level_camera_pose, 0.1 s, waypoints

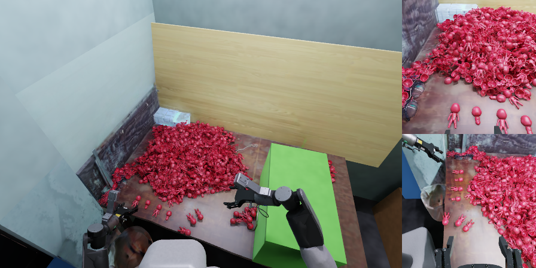R 125 831 442, -68 63 37, 40 -10 91, 70. L -385 1059 503, 19 60 77, 97 -1 -23, 70. Camera 1235, 0 71 70, 100 0 0
R531708360432563537540490591070 L404765376519560577597499477070

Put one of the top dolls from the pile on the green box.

R530708361435567536536486592070
